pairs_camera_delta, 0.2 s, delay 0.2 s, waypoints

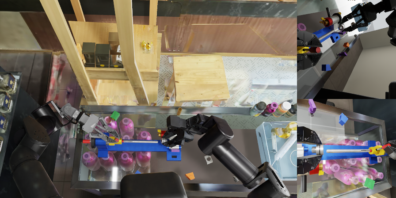R 80 194 1251, -56 40 72, 0 -87 49, 25. L -147 180 1212, 80 55 26, -51 84 -21, 13. Camera 1342, 2 -39 -92

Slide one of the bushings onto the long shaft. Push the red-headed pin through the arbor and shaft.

R: position x=-1 y=+0 z=+0 rotation rx=+0.0 ry=+0.1 rz=+0.1 grip=-25 | L: position x=+0 y=+4 z=+14 rotation rx=-0.2 ry=+0.1 rz=+0.0 grip=-13
